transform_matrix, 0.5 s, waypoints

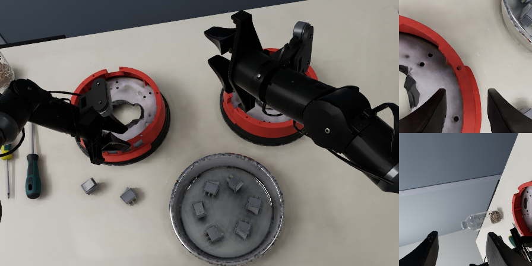R 395 -60 354, 80 53 -30, -32 -5 -95, 44. L 386 141 96, -4 -63 -78, -98 -12 15, 38. Camera 14 -12 852, 43 -1 -90, -12 -99 -4
right matrix: 0.511 -0.321 0.797 0.395 -0.849 -0.046 0.526 -0.060 -0.132 -0.946 -0.296 0.354; gripper: 0.044
left matrix: 0.187 -0.981 -0.042 0.386 -0.768 -0.120 -0.629 0.141 0.613 0.150 -0.776 0.096; gripper: 0.038

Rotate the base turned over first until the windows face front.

right matrix: 0.644 -0.158 0.749 0.435 -0.687 -0.550 0.475 -0.103 0.337 -0.820 -0.462 0.298
left matrix: 0.190 -0.981 -0.040 0.385 -0.769 -0.123 -0.628 0.141 0.611 0.150 -0.778 0.107
